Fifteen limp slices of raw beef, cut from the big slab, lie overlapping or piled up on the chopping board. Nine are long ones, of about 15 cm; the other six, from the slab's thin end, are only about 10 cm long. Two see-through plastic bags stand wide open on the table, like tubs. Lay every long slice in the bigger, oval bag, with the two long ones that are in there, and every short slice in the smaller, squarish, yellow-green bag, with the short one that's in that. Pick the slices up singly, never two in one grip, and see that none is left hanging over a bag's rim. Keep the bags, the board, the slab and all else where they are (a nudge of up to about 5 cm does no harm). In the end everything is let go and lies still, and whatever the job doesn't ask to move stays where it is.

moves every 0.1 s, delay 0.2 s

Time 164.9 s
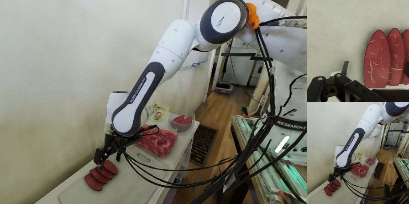C524 R456629350482596477442471424088e553489368

R502498500
R502498501
R501498500500500500491
R501498500500500500491
R501499499500500500460
R502499499500500499460
R502500499500500499460
R501500500500500500460
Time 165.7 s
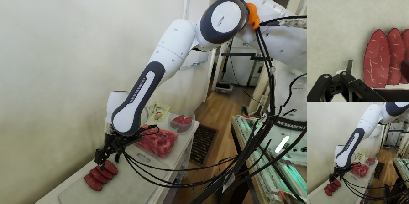C524 R456629350483596477442471424068e553489368

R501500500500500500469
R501500500500500500478
R501500500500500500486
R501500500500500500486
R501500500500500500486
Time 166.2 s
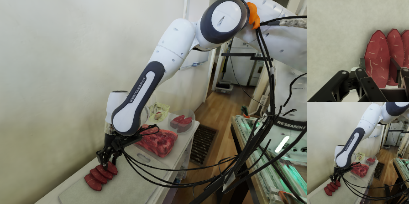C524 R457628350483596477442471424042e554488368

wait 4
R501494501
R502488502
R503469505501500499490
R505453508502500499490
R511436516507500495490
R517425523511500491490
R525431535514500488490
R530442543515500488490
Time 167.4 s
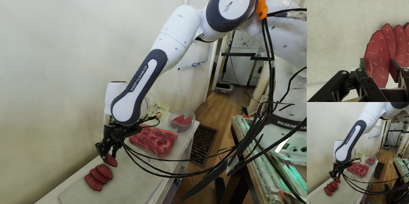C524 R458614355486597482441477422042e557478367

R530464544513500490490
R529483542511500492490
R521497530507500495490
R514503519504499497490
R507503507
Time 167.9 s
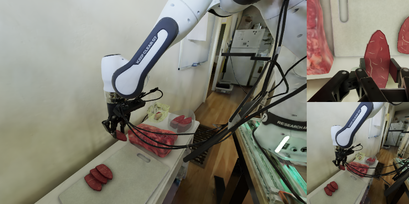C524 R466598370498600497439497421042e563464362

R502501499
R498499496
R497499495
R496499495
R497499496
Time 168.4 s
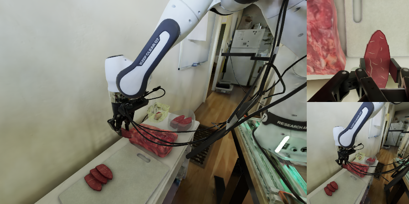C524 R470599375501600500439500421042e564463363

R497500497
R498500498
R498500499
R498500500
R498500500
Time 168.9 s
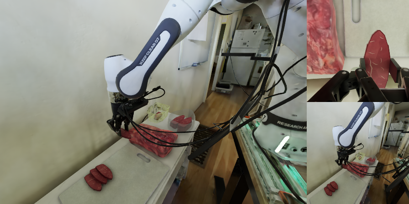C524 R469598373500600500440500420042e564463362

R498500500
R498500500
R498500501
R498500501
R498501501
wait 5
R503501507500502500490
R507501514500504500490
R517501534500511500490
R527501551500517500490
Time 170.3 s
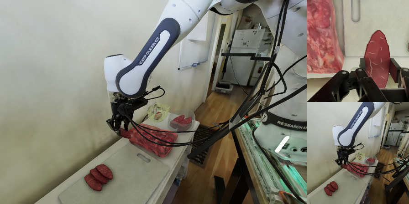C524 R469598375500600500439500421042e565463364

R538501567500526500490
R544498575500532500490
R547496577500538501490
R548494575500541502490
R547493573500543502490
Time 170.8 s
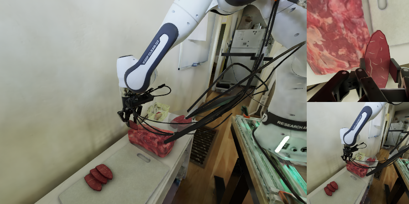C524 R480600401502600500420502440042e567462371

R546493571500544502490
R545494571500545502490
R544494572500545502490
R544495573500544502490
R543496573500542502490
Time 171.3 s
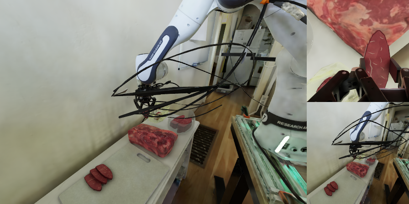C524 R497600432502600500401502489042e571460380

R540500571500538501490
R537504570500535501490
R526522557500528500490
R518539545500521500490
R506556525500514500490
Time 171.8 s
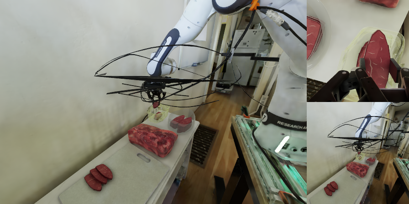C524 R512599458501600500404500529042e574462388

R498566513500509500490
R492560506501506501490
R490550504501505502490
R490534505501504502490
R491523506501504502490
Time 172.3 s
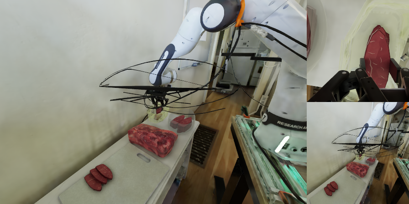C524 R518617466502600499408503540042e571473396

R491512506501504502490
R492505505502504503490
R493502504501504503490
R495501503501504502490
R496502503501504502490
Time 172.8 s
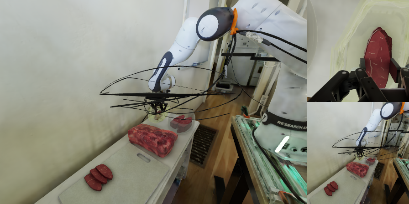C524 R517624466502600499408502540042e568480398

R496502502501504502490
R497502502501503502514
R498502501501502501511
R499501500500502500511
R499501500500501500505
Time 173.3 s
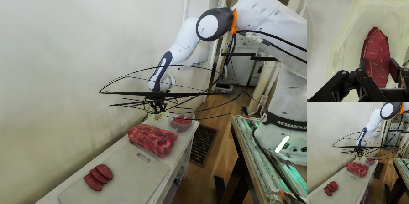C524 R516624467500600500410500543048e568480398

hold
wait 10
R501491500
R501483500
R500460498
R501437497
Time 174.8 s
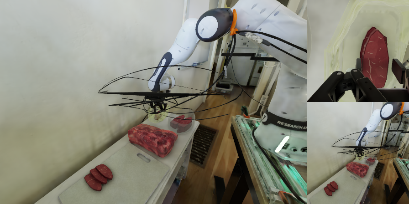C524 R515624467500600500410500544053e569479397

R497425481499498499535
R495422465499497499535
R488439439499492499533
R483458420498486500525
R480477409498481501516
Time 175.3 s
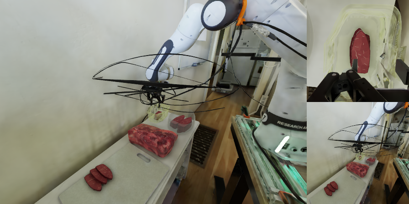C524 R507604464497600501409497541072e570469391

R478489407499478502508
R476493411500474503500
R476494415500471504500
R475493418500469505500
R474492420500468506500
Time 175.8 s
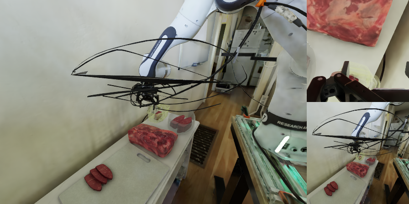C524 R492600429494600496401494516088e571460380

R473491421500467506500
R472491421501467507500
R470492422501466507500
R470493422501466507500
R468494423501467507500
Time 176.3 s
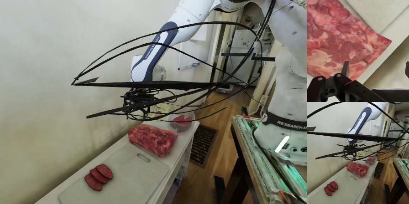C524 R477599396488599490403486478088e569459373

R465496425501467507500
R461503426501468507500
R458511427501469507500
R459529434501472506500
R460545440501474506500
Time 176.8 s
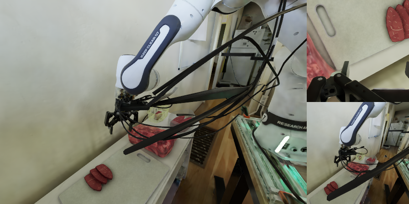C524 R466597366485597483418478447088e566462368

R469562459501477505500
R475573476501480505500
R481568492501486504500
R485558501501491504500
R487540503501495503500
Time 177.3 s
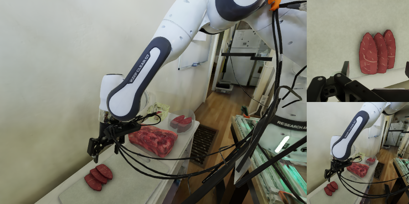C524 R457617344486596478438474426088e556478364

R488525503501496503500
R490511502501496502500
R492503502501496502500
R494500502501497502500
R497499502502497501500
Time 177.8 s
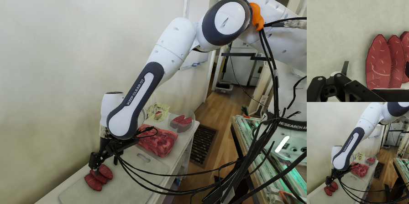C524 R454628345485596477440473425088e552490364

R499500502502497501500
R499500502502497501500
R500500502501497501500
R500500502
hold
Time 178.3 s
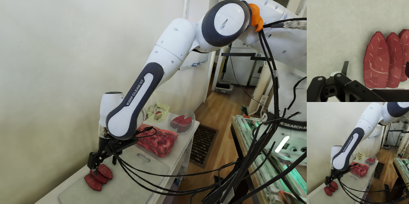C524 R453628345484596478441473424088e552491364

hold
hold
hold
hold
hold
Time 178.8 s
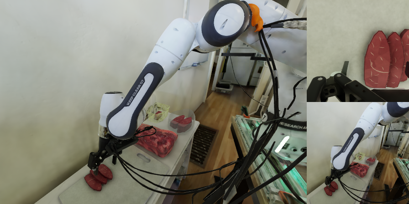C524 R453628345484596478443473422088e552491364

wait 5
R500501500
R499502500
R499502500
hold
hold
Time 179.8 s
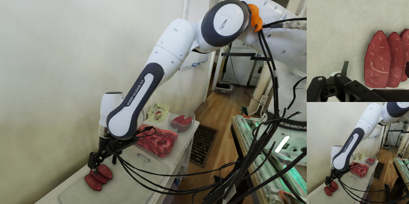C524 R453628345484596478443473423088e552491364

hold
R498500500500500500491
R498500500500500500491
R499501500500500500493
hold
hold
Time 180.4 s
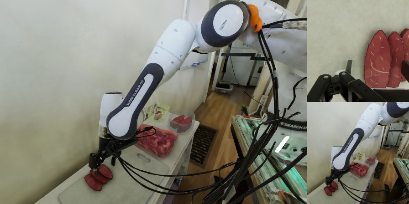C524 R453628345484596478443473423079e552491365

hold
hold
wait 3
R500499499500500500460
R500499500500500500460
R500499500500500500460
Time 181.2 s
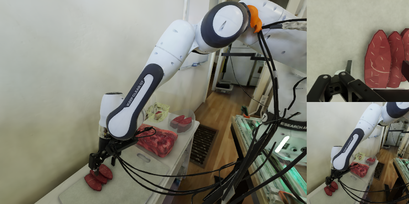C524 R453629345484596478443473423079e552492365

R501500500500500500460
R501500500500500500468
R501500500500500500477
R501500500500500500486
R501500500500500500486
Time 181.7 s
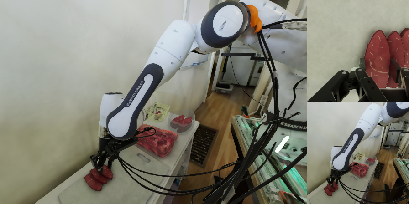C524 R453629345484596478443472423042e552491364

R501500500500500500486
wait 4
R501493501
R502487502
R504469505501500499490
R506451508502500498490
R514432517507500494490
R523420526511501490490
R533426540515502487490
R539436549517503486490
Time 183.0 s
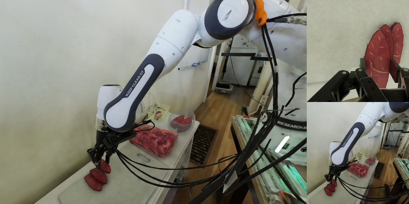C524 R451618347485597480444475421042e554485364

R541458549515503488490
R539476546512503490490
R532489534508503493490
R525495524506503495490
R517495512504503497490
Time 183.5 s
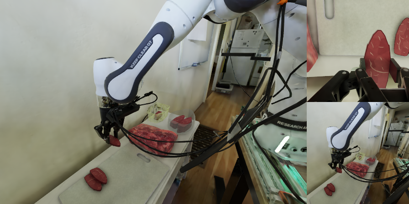C524 R460600364497600496443495418042e560469361

R512493505502503498490
R508491501502503498490
R507490501502503499490
R506490501502503499490
R507491501502503499490
